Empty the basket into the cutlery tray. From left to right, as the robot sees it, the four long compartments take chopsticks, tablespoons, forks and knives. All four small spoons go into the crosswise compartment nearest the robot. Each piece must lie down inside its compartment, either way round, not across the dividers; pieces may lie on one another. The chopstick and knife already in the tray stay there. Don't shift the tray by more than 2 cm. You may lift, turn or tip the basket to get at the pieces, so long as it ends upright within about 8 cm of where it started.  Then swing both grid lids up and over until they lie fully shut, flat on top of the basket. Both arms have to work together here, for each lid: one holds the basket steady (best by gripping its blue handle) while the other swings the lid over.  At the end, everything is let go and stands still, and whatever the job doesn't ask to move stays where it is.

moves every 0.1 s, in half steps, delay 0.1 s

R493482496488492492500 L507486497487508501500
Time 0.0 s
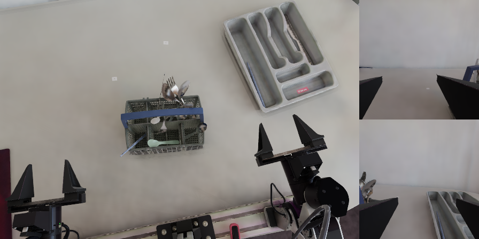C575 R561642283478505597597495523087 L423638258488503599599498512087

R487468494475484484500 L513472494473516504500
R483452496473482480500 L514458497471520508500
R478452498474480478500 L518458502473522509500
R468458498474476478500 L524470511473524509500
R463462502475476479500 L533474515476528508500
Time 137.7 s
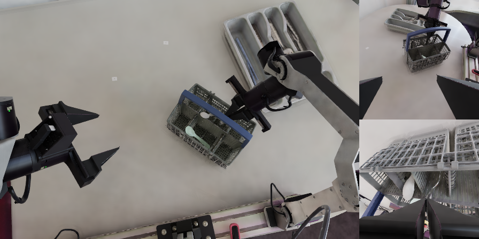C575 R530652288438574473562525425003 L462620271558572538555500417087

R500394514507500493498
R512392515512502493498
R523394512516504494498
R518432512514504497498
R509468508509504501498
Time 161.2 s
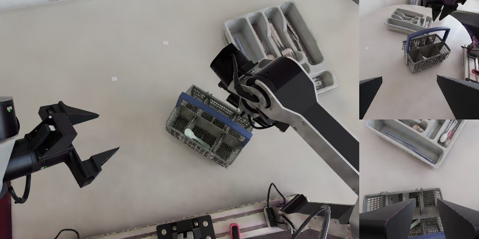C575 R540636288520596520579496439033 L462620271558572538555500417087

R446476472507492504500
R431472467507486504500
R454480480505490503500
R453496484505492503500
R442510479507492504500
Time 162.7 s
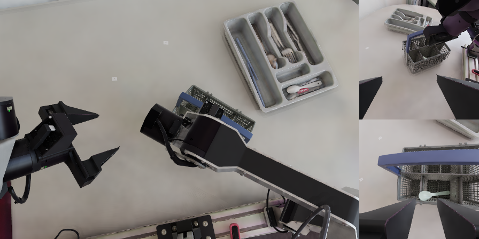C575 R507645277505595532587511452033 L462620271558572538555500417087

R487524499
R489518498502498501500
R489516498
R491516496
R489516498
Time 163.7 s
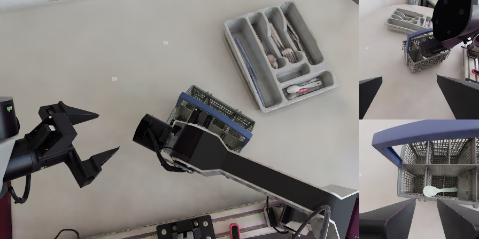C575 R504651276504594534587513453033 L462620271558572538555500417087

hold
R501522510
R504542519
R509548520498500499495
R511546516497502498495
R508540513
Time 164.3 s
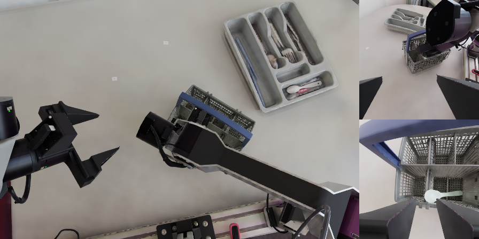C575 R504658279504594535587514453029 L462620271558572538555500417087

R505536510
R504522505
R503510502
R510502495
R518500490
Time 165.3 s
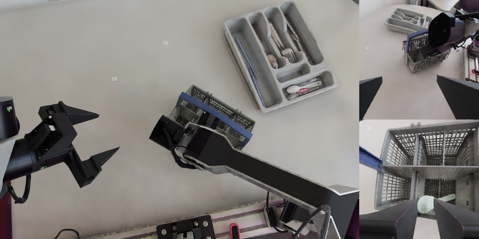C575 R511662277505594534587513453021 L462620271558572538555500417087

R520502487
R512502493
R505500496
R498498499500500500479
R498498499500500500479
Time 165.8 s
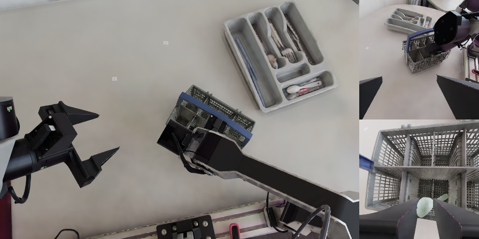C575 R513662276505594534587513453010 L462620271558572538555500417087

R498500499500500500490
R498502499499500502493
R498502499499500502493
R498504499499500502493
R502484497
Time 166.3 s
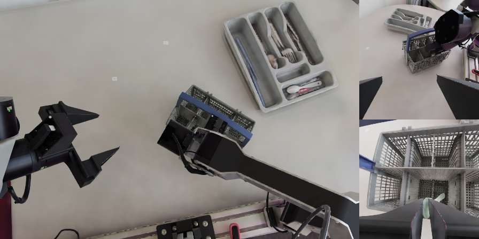C575 R513661276505594535587513453008 L462620271558572538555500417087

R509466494497500501493
R513438487496500502493
R511416486497500505500
R517394485497500505500
R520386484498500506500
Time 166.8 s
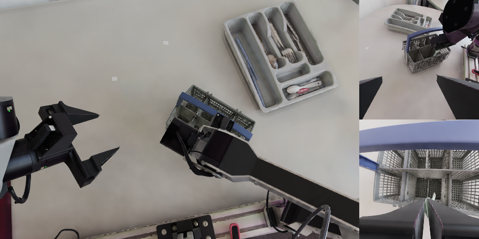C575 R516649272504595529587511452005 L462620271558572538555500417087

R528384487498500506496
R534384488
R524424496
R509464501
R506490502
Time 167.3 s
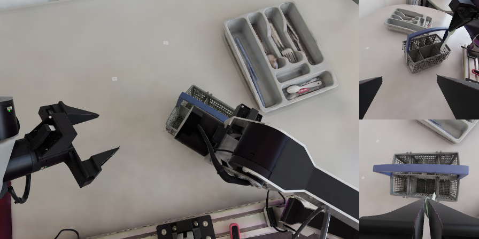C575 R521630269501596529586514452005 L462620271558572538555500417087

R507494500
R507496500
R507496500
R504496500
R503496502
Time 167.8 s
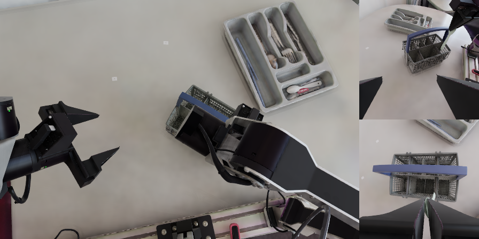C575 R521630269502596528587513452005 L462620271558572538555500417087

R502496501
hold
hold
hold
R528494490493506503496
R555490481490512505496
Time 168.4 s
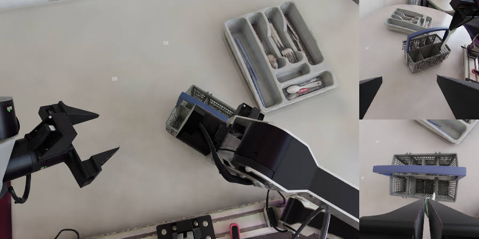C575 R523629269502596527586512451005 L462620271558572538555500417087

R575484477490516505496
R552490482493510503496
R552498493492512505496
R564504501490514505496
R580504504490518505496
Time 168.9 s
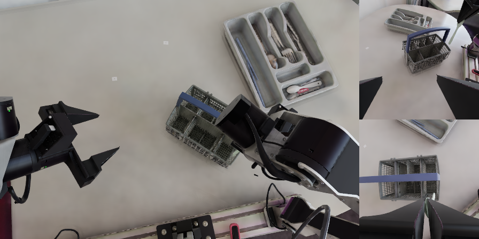C575 R537627267500598519580511441005 L462620271558572538555500417087

R554500501494514506496
R548506514496514507496
R554514528495514508496
R566518538496520507496
R544514524497514505496
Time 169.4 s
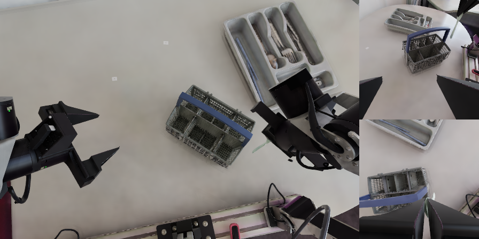C575 R552628272497599515572512432005 L462620271558572538555500417087

R538516529497514505496
R542520542496514507496
R555522552496518507496
R537518536497512505496
R535518537497512505496
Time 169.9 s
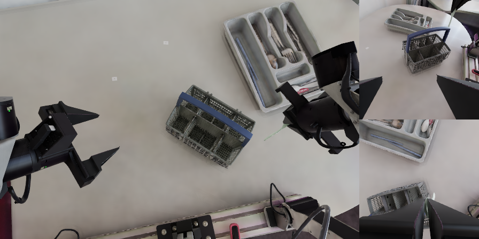C575 R563632281494599513563514424005 L462620271558572538555500417087

R542518546496514507496
R552522555495518508496
R536514540496512507496
R536514540497512505496
R543514547497514508496
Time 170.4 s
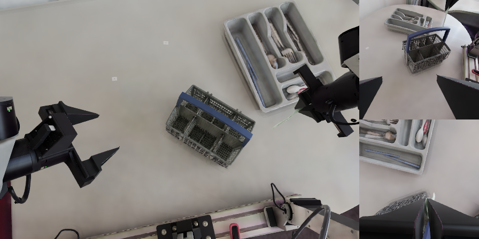C575 R572635290490599510555514418005 L462620271558572538555500417087

R554516556497518508496
R538514541497512505496
R538514541498510506496
R543516547497512508496
R555518555497516508496
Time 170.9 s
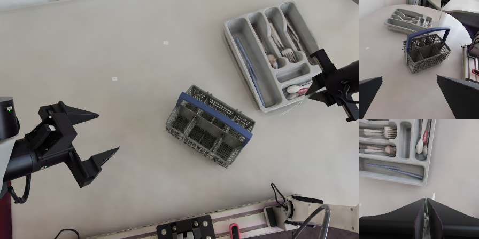C575 R583638301486598510544515411005 L462620271558572538555500417087

R539516539497512505496
R540516538497512505496
R544518545498512506496
R555524552497514508496
R537520536497510505496
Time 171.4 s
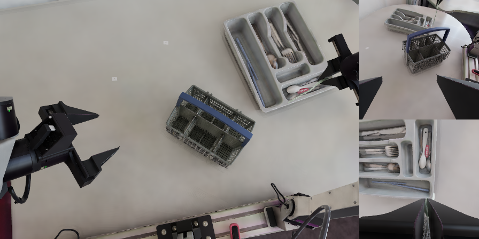C575 R594641311482598510533516407004 L462620271558572538555500417087

R534526536497510505496
R537534543495514508496
R547544549493518510496
R533536533493512507496
R520544525496510507496
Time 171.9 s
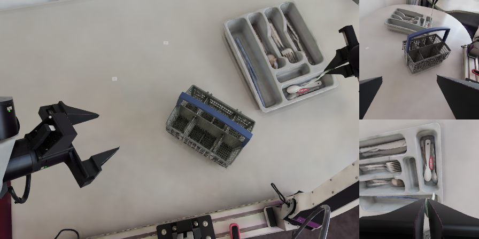C575 R603649320477597508523513404004 L462620271558572538555500417087

R511558524496510509496
R510550518496508507496
R506550506494506506496
R502544504
R509540504
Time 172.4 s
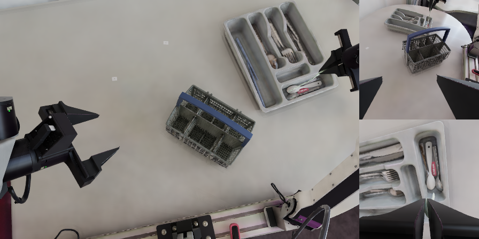C575 R605659324474596508518513402004 L462620271558572538555500417087

R517538504
R526536505
R532536506
R535536508
R536536511
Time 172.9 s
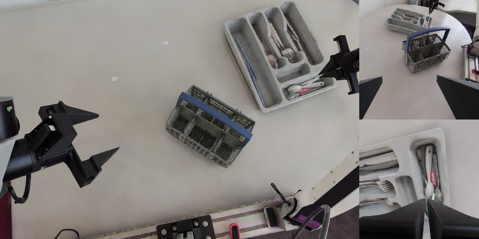C575 R610665325472596507517512402004 L462620271558572538555500417087

R535544513
R533550515
R527552513
R520550510
R512544508
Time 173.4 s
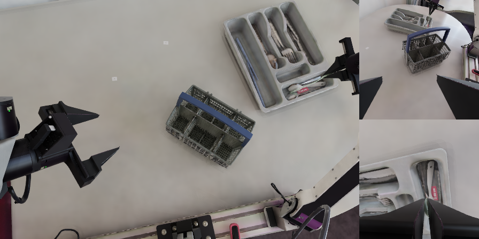C575 R617672327473596509516513402005 L462620271558572538555500417087

R507532504
R507526504
R508524505
R507524507
R507526507
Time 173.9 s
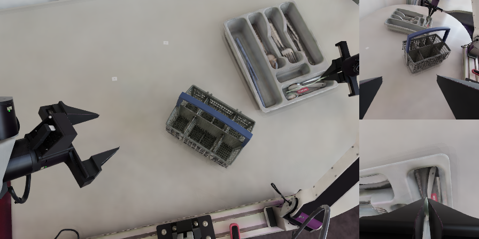C575 R618677328472596507517512402005 L462620271558572538555500417087

R509524508
R509524508
R507518507
R505512508
R505510508
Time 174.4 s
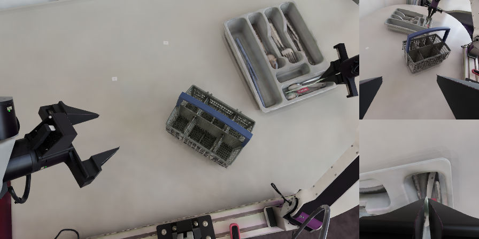C575 R619680328472596506517511402005 L462620271558572538555500417087

R505508508
R505508508
R505508508
R502504504
hold
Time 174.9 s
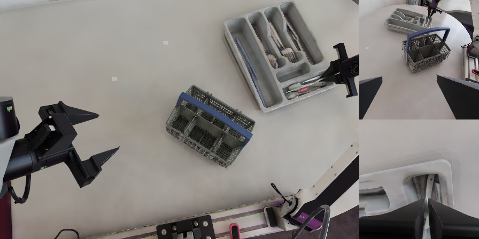C575 R619681329472596507517512402005 L462620271558572538555500417087

hold
hold
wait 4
R500500500500502500514
R500500500499500502511
R496498495496500502507
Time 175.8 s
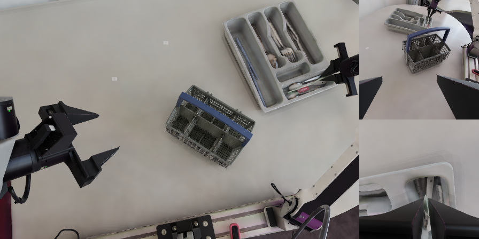C575 R620681330474596509516514402015 L462620271558572538555500417087

R495498492
R498496496
hold
R490456493503490499500
R482414488507480497500
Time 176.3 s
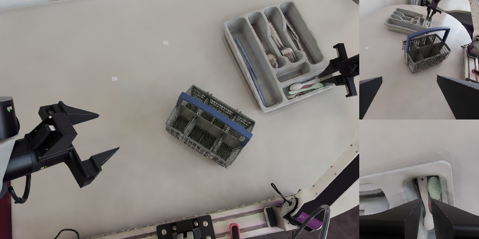C575 R619680328472596505518511402015 L462620271558572538555500417087

R468398487513470494500
R455406488516464494500
R444426480513462494500
R441440476510462495500
R441448476509462494505
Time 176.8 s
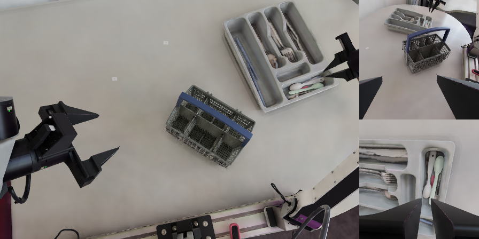C575 R609660324474596509547520414015 L462620271558572538555500417087

R441452476510462495505
R441456476510460495510
R441458474510462495508
R441460474510462495512
R441462474510462495508
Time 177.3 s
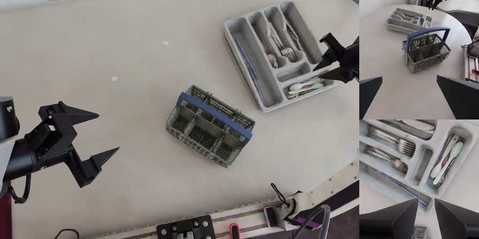C575 R595650318476597510574525438030 L462620271558572538555500417087

R439466473510462495513
R437468471510460495510
R437474469512460493508
R437476469512462493500
R434482467510462495500
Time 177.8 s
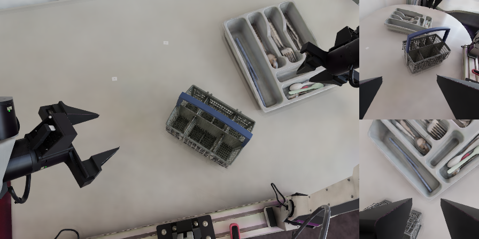C575 R580643311477597511592526469045 L462620271558572538555500417087

R434486467512462493500
R435490465512460493500
R435488465512460496500
R438484467512462496500
R440482468512462493500
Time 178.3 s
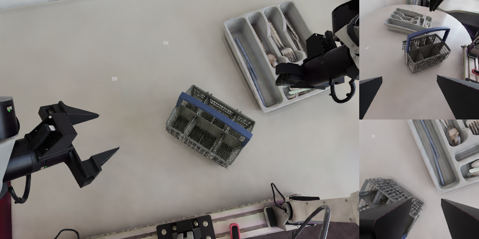C575 R565639303477596513597523504045 L462620271558572538555500417087

R440480468513460494500
R440478468513460494500
R441478469513460494500
R441478469513460494500
R442480467510462495500
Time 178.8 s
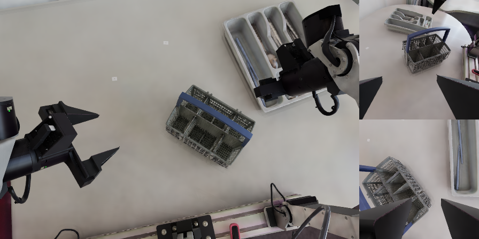C575 R551634296477596516591516539045 L462620271558572538555500417087

R442478467510460495500
R441478466512460493500
R440476468513460494500
R443478470512462496500
R454482475509470497500
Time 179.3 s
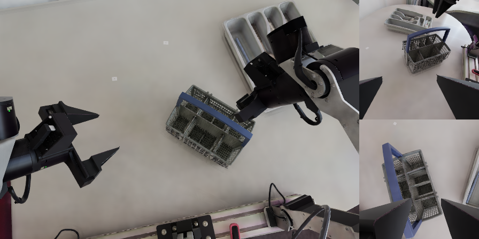C575 R537630289476596516573507568045 L462620271558572538555500417087

R464486479509476497500
R480490487506486499500
R482490491504488498500
R480492490504488498500
R479492489504486498500
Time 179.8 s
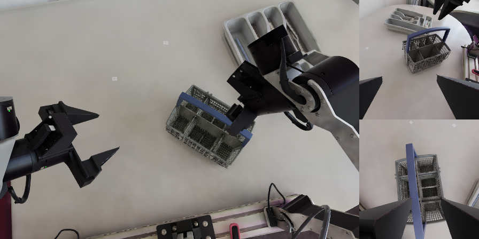C575 R531628285475595518563502578045 L462620271558572538555500417087

R484496492504488498500
R485496493503490499500
R485496493503492499500
R485496493503492499500
R487496494504492498500
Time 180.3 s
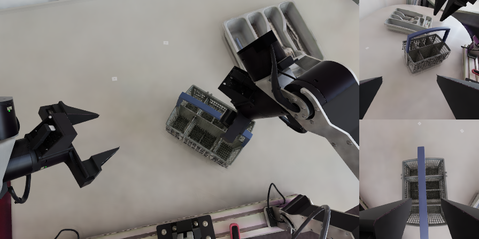C575 R528627283474595518557500582045 L462620271558572538555500417087

R492498497501494498500
hold
hold
hold
hold
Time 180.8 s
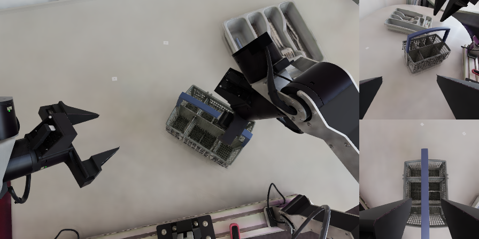C575 R527626283475595518555499584045 L462620271558572538555500417087

R496520502500500500493 L492530497500506496460
R491540503500500500493 L486558496503512492460
R489552502 L478576493501510491460
R491548499 L479578491500512488460
R493540500 L478580490500512488460
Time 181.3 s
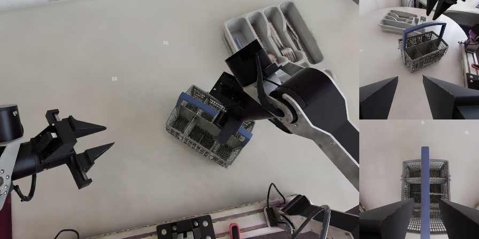C575 R525634284474595518554499584039 L460630270566566535546501411025

R493534500 L478580493499512487475
R494530501 L478582493499512487494
R496526502 L478584493499512487500
R496524502 L478582493498510489500
R497516501 L479582491496510488500
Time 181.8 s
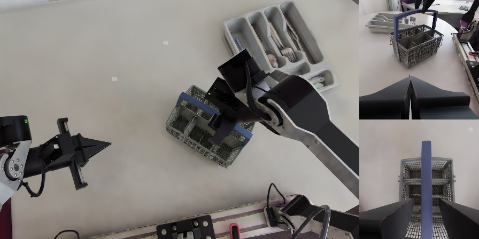C575 R523639285474595518554499584039 L456648269576558528534501406000

R500510500 L479582491496512488500
R500504500 L479580491496512488500
R500504500501500498462 L481580492496512488500
R500504500501500498462 L482582491494510487500
R500504500500500500476 L483580489494510487500
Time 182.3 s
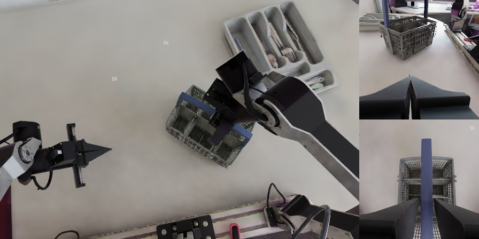C575 R523640285475595518554498584015 L452665268584551520521504402000

R500502500500500500485 L489550491492506490500
R500502500500500500485 L496522495492500495500
R493488500500498500485 L497502501
R486474500 L498498503
R467468500500484500490 L498498503
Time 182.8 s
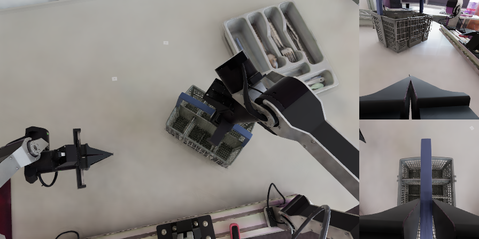C575 R523640285476596517554499584016 L451672266586548516519498402000

R450466503503474502490
R436472506504466505490
R432480506501462506490
R432486506501462503490
R432488506502462504490
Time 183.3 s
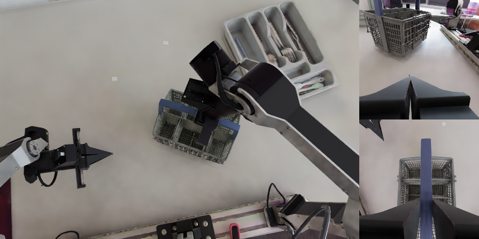C575 R511637285473596509528499596016 L450672266586548516519499402000

R430486505502460504490
R433486504502462504490
R456486505502478504490
R461488506501480506490
R462486504502476504490
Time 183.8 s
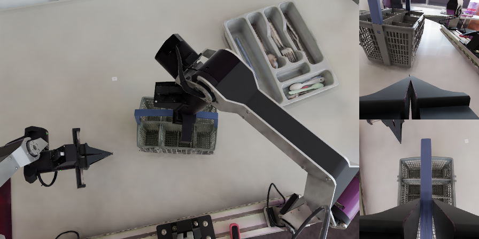C575 R499638286472596501501500600016 L450672266586548516519499402000

R457488503502478504490
R470488502502486504490
R480492501501492506490
R484496502502494504490
R486498500502496504490
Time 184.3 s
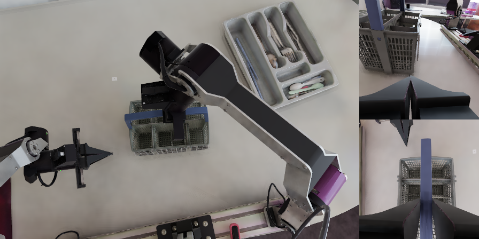C575 R493639286472596497490500600016 L450672266586548516519499402000

R484500502502496504490
R489496502
R493500500
R493502500
R493506500
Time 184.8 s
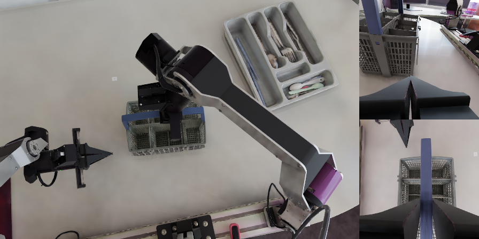C575 R491640287470595498489499599016 L450672266586548516519499402000

R496504500
hold
hold
hold
hold
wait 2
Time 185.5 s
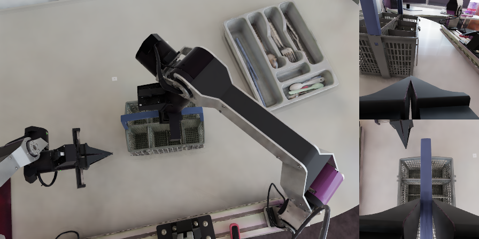C575 R491640287470595498489498599016 L450672266586548516519499402000

hold
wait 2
L523506505
L545512512
L562514507501502498500
L564512504
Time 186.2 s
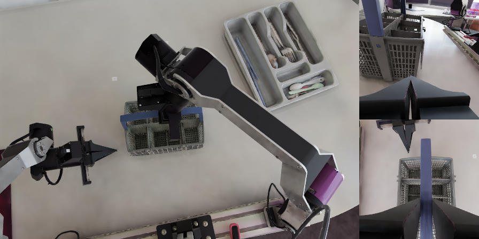C575 R491640287469595499489498599016 L456674270586547518522498402000

L552508493
L542504487
L529500474
L521498461
L522494452
